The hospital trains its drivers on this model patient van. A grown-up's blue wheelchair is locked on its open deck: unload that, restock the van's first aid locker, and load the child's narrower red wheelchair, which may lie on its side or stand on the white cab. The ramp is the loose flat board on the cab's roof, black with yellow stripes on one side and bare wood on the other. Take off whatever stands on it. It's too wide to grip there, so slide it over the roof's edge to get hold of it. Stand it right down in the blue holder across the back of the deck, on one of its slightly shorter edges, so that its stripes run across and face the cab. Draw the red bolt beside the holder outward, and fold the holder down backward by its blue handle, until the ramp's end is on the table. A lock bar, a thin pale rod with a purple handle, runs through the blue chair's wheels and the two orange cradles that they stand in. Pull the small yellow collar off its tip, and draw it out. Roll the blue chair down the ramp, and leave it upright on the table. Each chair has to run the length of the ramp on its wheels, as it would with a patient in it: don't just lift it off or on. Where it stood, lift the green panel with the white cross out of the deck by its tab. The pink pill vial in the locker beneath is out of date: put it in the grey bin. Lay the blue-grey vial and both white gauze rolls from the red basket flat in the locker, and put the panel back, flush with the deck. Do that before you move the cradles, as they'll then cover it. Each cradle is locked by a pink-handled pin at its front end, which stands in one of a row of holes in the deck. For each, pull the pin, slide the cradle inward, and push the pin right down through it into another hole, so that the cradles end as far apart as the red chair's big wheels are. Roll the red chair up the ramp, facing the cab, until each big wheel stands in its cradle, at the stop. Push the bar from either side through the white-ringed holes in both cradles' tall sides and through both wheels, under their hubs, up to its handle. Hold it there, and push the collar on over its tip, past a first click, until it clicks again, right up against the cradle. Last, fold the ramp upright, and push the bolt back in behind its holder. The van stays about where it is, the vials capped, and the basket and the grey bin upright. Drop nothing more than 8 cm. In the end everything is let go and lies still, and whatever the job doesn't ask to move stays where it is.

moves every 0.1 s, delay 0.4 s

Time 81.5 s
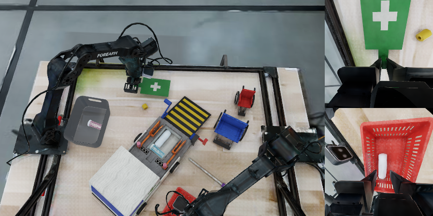C566 R520743257491599489555514582032 L468744394499600499484499401009

R499509500500500500469
R500504500500500500469
R500500500500500500480
R500499500500500500482
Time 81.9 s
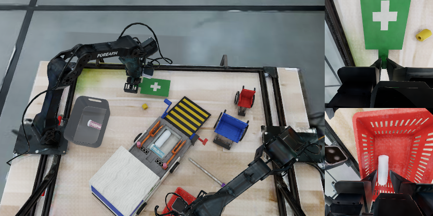C566 R519749256491599489555514582032 L468744394499600499484499401009

R499499500500500500482
R499499499500500500482
R500493500
R500488501
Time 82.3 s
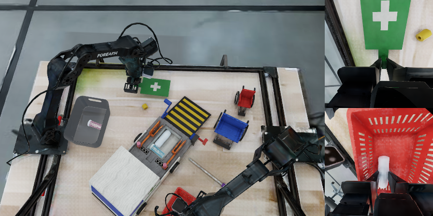C566 R520750256491599489555514582019 L468744394499600499484499401009

R502477502
R502469502
R502471502
R501475502
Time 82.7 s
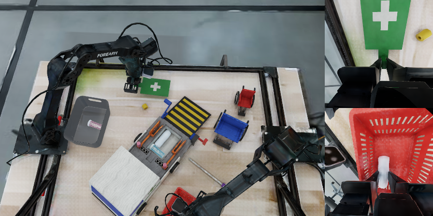C566 R520747256491599489555514583019 L468744394499600499484499401009

R501486500
R501495500
hold
hold
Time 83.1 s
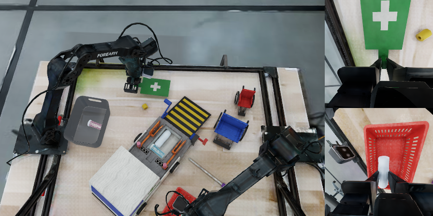C566 R520736257491599489555514582019 L468744394499600499484499401009

R498495509502495501490
R497490517504490501490
R496486530506482499490
R495484539507478498490
R495483548506474498490
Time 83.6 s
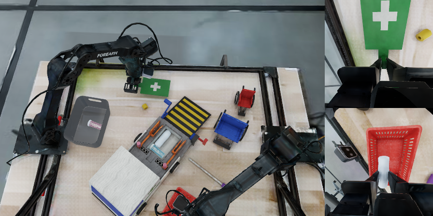C566 R520735257491599489554514583019 L468744394499600499484499401009

R493483552505472497490
R491485554504471497490
R488486554503471499490
R486489554502471501490
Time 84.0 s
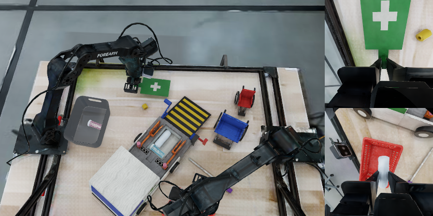C566 R518728271496600494528507596019 L468744394499600499484499401009

R481491553502471502490
R479496553503472502490
R478499553504472503490
R477508551504470503490
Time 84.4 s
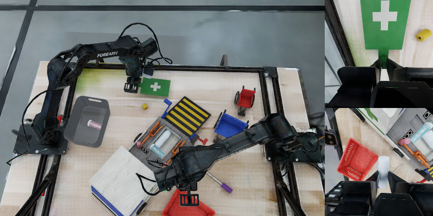C566 R514723292500600496488504599019 L468744394499600499484499401009

R477515550504469503490
R483525540502473500490
R488531530501476498490
R495529515500483497490
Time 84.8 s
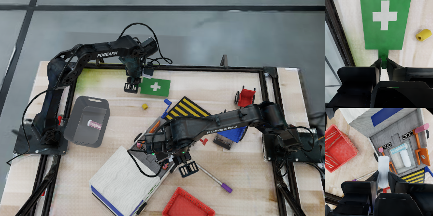C566 R506723313498600498450501587019 L468744394499600499484499401009

R499523508499488498490
R501512502499494499490
R501504501
hold
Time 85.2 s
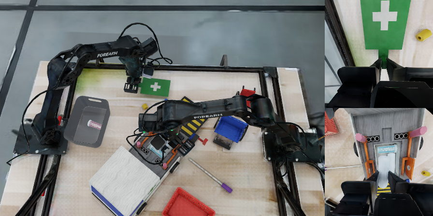C566 R502734325500600499424501565019 L468744394499600499484499401009

hold
hold
hold
R500505500
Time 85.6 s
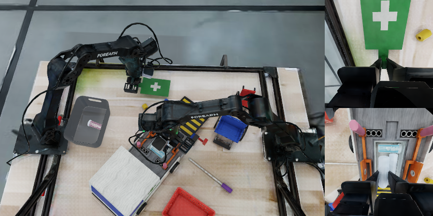C566 R502737326501600498421502562019 L468744394499600499484499401009

R499511500
R499514500
R499515500
R499514500
R500514500
R500508500501500500514
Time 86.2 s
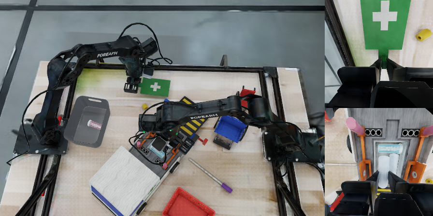C566 R502740326501600498421502562019 L468744394499600499484499401009

R500503501501500500514
R499500500500500500512
hold
hold
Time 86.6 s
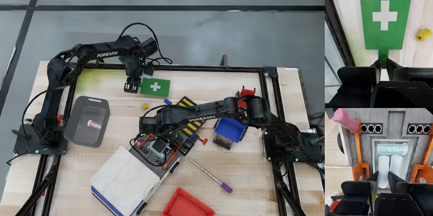C566 R502745326501600498421502562020 L468744394499600499484499401009

hold
hold
hold
hold
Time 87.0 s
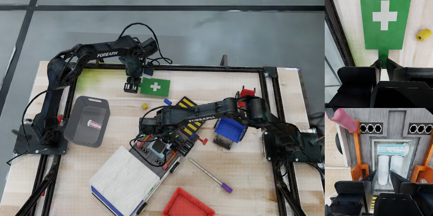C566 R502745325501600498421502562032 L468744394499600499484499401009

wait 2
R501491500
R501480500
R501471500
R501467500
R501470500
R501474500
R501487500
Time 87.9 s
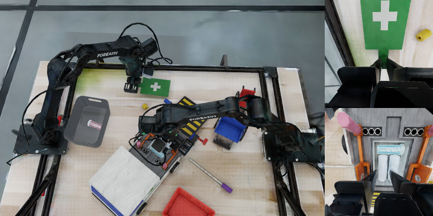C566 R502739325501600498421502562032 L468744394499600499484499401009

R500496500
hold
hold
R508497505500502499500 L502491497499496498491
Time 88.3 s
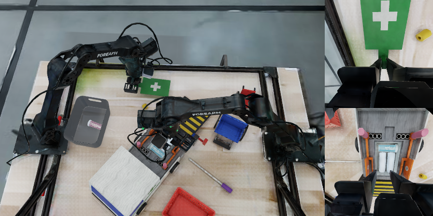C566 R502729325501600498421502562032 L468744394499600499484499401009

R515493510500504498500 L504483494497493496491
R526488518500508498500 L507471485495487494491
R534486523500511498500 L508463478494482493491
R541487528499515499500 L509465464493476495491
R544489531499517500500 L510470455493472498491
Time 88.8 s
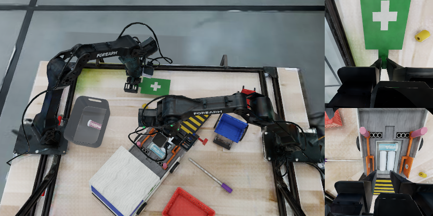C566 R505728327502600498423503564032 L469741393502600498489498401009

R546490533499520501500 L511480447495472501491
R547492533498521502500 L510487445497474504491
R547495533498522503500 L512492444500479504491
R547497534498522504500 L514494444502481504491
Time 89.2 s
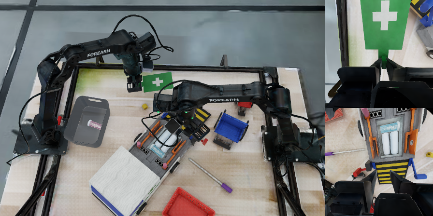C566 R521722338503600497437505577032 L472728380509599491519489402009

R547498533498523504500 L515495445503485502491
R548499532498523505500 L516495446504487501491
R549501530499522505500 L516494445503489501491
R550501529500522505500 L517495445502491500491
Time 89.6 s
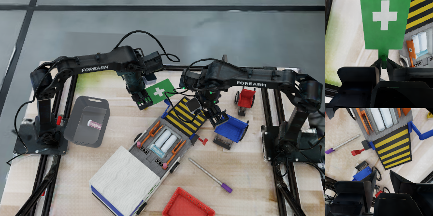C566 R540719351498600494462505593032 L477723358506600493549491413009

R551503528500521505500 L515500445501491500491
R551503527500520505500 L514504445500491501491
R546506524501516504500 L510513448499490504491
R541507522502513504500 L508519451498488505491
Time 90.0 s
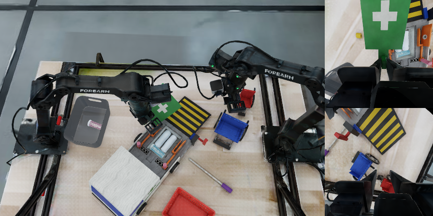C566 R560719364490599495493504600032 L482721335506600499563496422009

R529509517502508503500 L504526467498491505491
R520509514502505502500 L502529482499494503491
R508505507 L500526495
R502501502 L501522499
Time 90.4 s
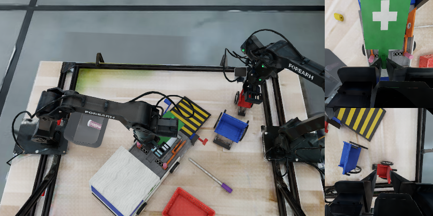C566 R579720373483598499517504598032 L486726315501600500573499431009

L501512500
L500504500
hold
hold
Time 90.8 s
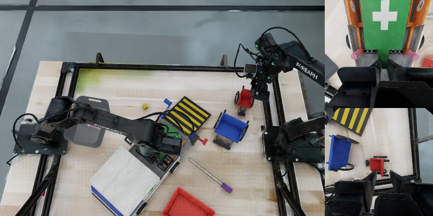C566 R584723377481598502521502598032 L486736310499600499577501436009

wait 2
R499507500 L501501499
R498513502 L501503499499501500491
R497518501 L501504500
R497518501 L500506500
R497517501 L500506500
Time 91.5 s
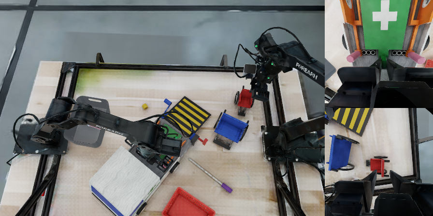C566 R584723377481598502521502598032 L486738310499600499577501436009

R497517501 L500505499
R498510500499500500469 L500503499
R500504499499500499469
R500500500500500500481
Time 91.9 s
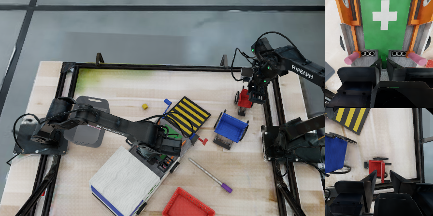C566 R583730377481598502521502598032 L486739310499600498576500435009

R500500500500500500494
R500500500500500500494
R500500500500500500494
L500501500500500501515
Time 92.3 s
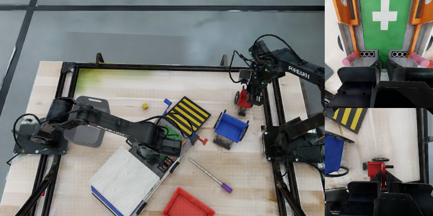C566 R582732377481598501521503598007 L486740310499600498576500435009

L500500500500500500515
L499500500500500500513
hold
hold
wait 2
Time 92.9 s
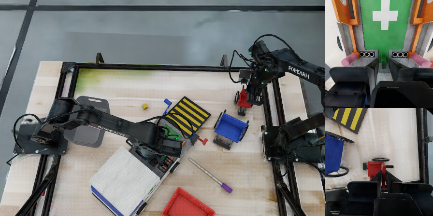C566 R582732377481598501521503598007 L486740310498600499576500435023

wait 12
R498490500 L500491500
R496480501 L500480500
R477479508499506500494 L499468507503500502500
R459484515497513500494 L496461514505499504500
R445493519498521500494 L484475523502499502506
R442502518499526499494 L471495528499499500506
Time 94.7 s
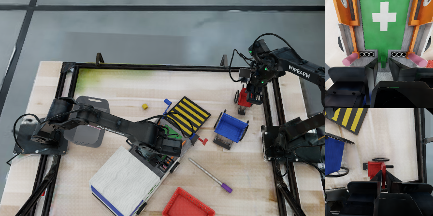C566 R581729378481598502521502598007 L486737310499600498576500435023

R444509512500524499494 L473507524498500497506
R448511507502520500494 L481508516498501495500
R461511501502511501494 L491505507499501496500
R472509497501506502494 L497502502
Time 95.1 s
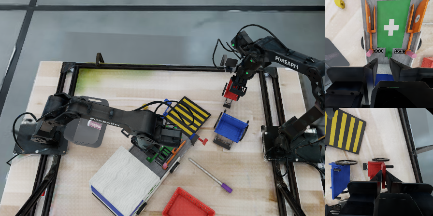C566 R562726385483598504545504589007 L480727318496600501577504436028

R487504498
R496501499
hold
hold
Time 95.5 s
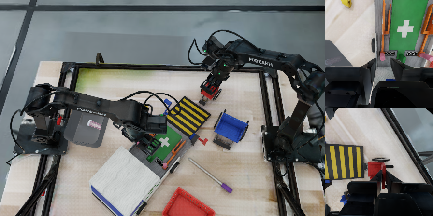C566 R546730387484598509561502579007 L476729322501600499576498436031

hold
hold
L500505500
L500512500
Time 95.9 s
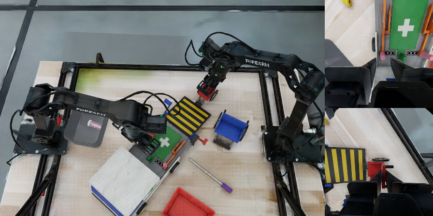C566 R545730387484598510562503579007 L475729322500600499577499436031

L500516500
L501516500
L500515500
L500514500
L500509500500500501469
L499504500500500501469
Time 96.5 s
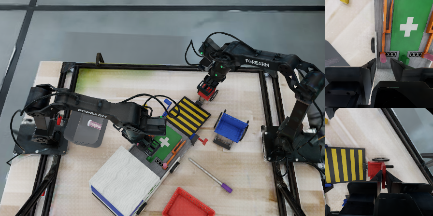C566 R545730387484598510562503579007 L475734322501600499576499436031

L501500501500499500481
L500500500500500500487
L500500500500500500487
L500501500500500500487
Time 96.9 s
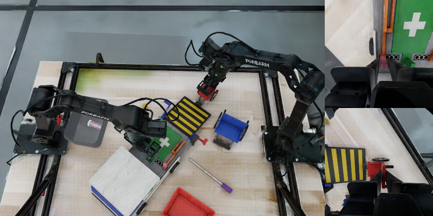C566 R545730387484598510562503579007 L475737322500600499577499436013

hold
hold
L499495500
L499491500
L500488500
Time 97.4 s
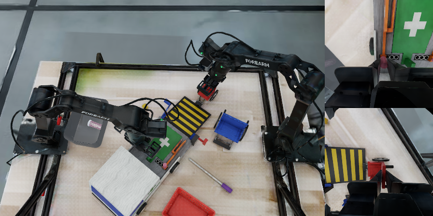C566 R545730387484598510562503579007 L476737322501600499577499436013

L501488500
L505493496
L510497492
L512499490
L513499491
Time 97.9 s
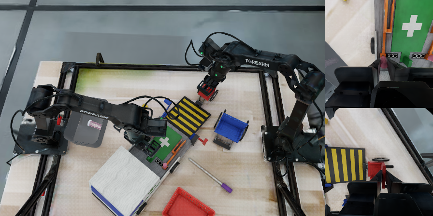C566 R545730387484598510562503579007 L475734323500600499577499436014

L508499495
L503499498
L499505499
L500509499
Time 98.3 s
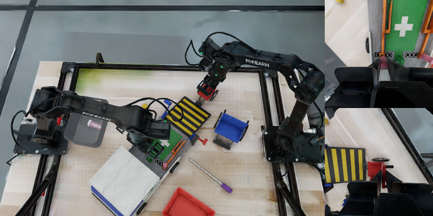C566 R545730387484598510562503579007 L479733319500600499577499436014

L500513500
L500515500
L500509500500500500519
L500503500500500500519
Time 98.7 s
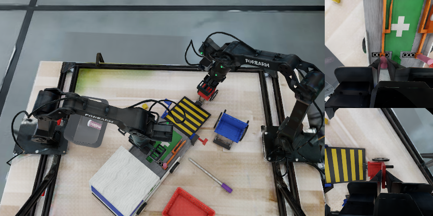C566 R545730387484598510562503579007 L480734319500600499577499436014

L500501500500500500516
hold
hold
hold
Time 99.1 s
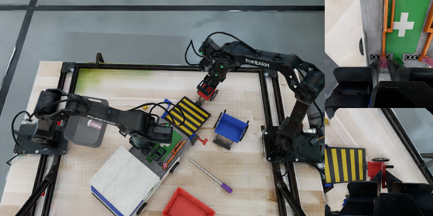C566 R545730387484598510562503579007 L480738319500600499577499436029

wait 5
L500491499
L499482499
L506471496501501500500
L510465492503501501500
L526474481505498501500
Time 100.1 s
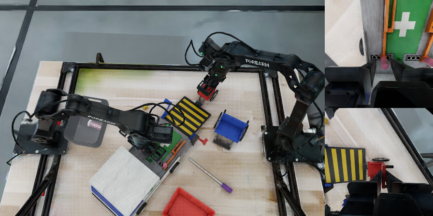C566 R545731387484598510562503579007 L480737319501600499577499436031

L537486473507495501500
L539500471508497497500
L534504473508500493500
L524509479505502492500
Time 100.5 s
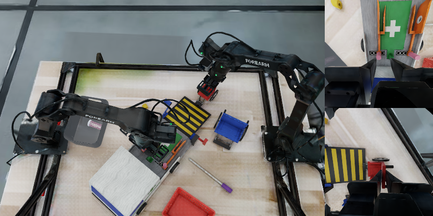C566 R545731387484598510562503579007 L485726315499600503576502436031

L516509484502503491500
L507506493501502495500
L502501497
hold
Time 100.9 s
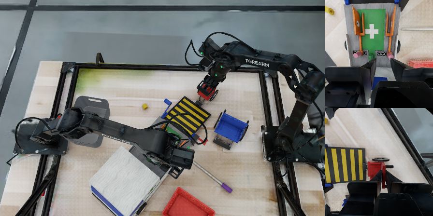C566 R545730387484598510562503579007 L498727303506599512578503437031

hold
hold
hold
hold
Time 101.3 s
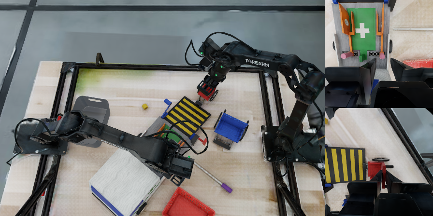C566 R545730387484598510562503579007 L499729301511599513577500436031

L501506501
L502511502
L502515503
L502516503
L502516503
L502514503
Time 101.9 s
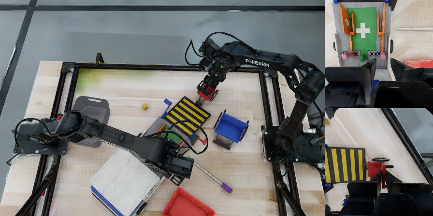C566 R545730387484598510562503579007 L500731301511599512577499436031

L501508501500500500468
L500503500500500500468
L500500500500500500481
L500500501500500500487
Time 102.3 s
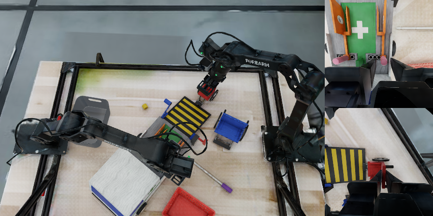C566 R545730387484598510562503579007 L500737302511599513577499436031

L500500500500500500487
L500501500500500500487
hold
hold
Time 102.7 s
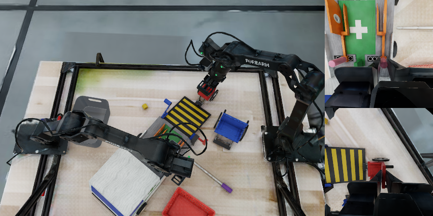C566 R545730387484598510562503579007 L500737303511599513577499436013

L500495500
L500490500
L500487500
L500488501
L495493504
L491498507
L488500510
L488501510
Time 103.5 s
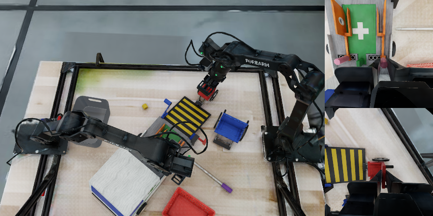C566 R545730387484598510562503579007 L500734303511599513577500436013

L493500506
L498500502
L500503500
L500508500
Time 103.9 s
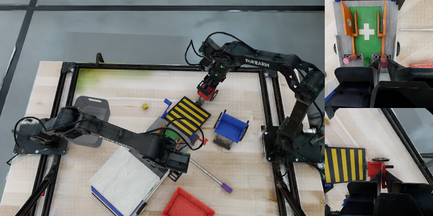C566 R545730387484598510562503579007 L496733306511599513577499436013

L501512500
L501515501
L500510501500500500519
L500504500500500500519
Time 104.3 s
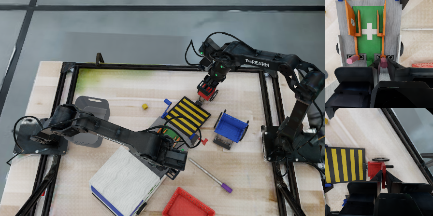C566 R545730387484598510562503579007 L496734306512599513577499436013

L500501500500500501516
hold
hold
hold
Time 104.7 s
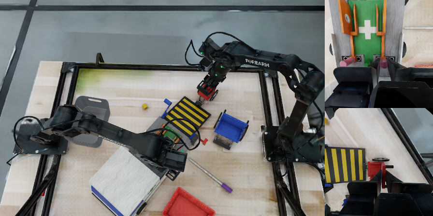C566 R545730387484598510562503579007 L496738306512599513577499436029

hold
hold
hold
hold
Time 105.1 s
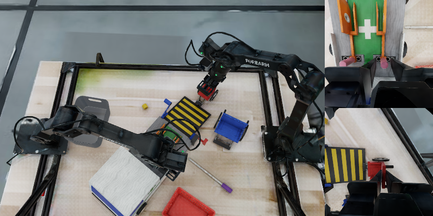C566 R545730387484598510562503579007 L496738306511599512577500436031

hold
R499503501500500500508 L499491499
R499506502 L497482497
R500507502 L495472505500506499500
R500506501 L496465512498512498500
R500505501 L495475532496523496500
R500504500 L494486547494531495500
R499506497494500503500 L491498555494533495500
R498507495488499507500 L491502555494533494500
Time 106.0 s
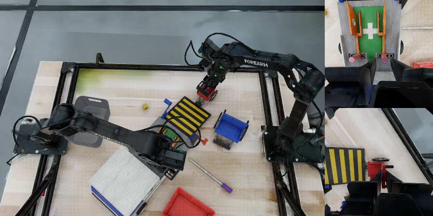C566 R545733387484598510562503578007 L495728308513599511571498430031

R493506490488499509500 L488508554494532493500
R489505485490499507500 L488510553494533492500
R487504482491500505500 L486512552495534490505
R488503482491500505500 L484515551495534488505
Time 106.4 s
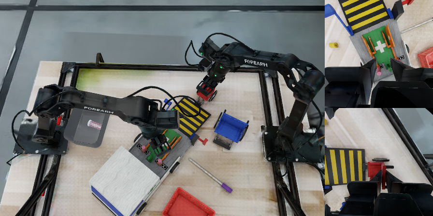C566 R544733387478597504562511578007 L492725328520598494536487407031

R487500480496500502500 L483517549496534485505
R485497478 L482519545496534483500
R482494475 L482519540497534481500
R481495474 L481519536498533479500
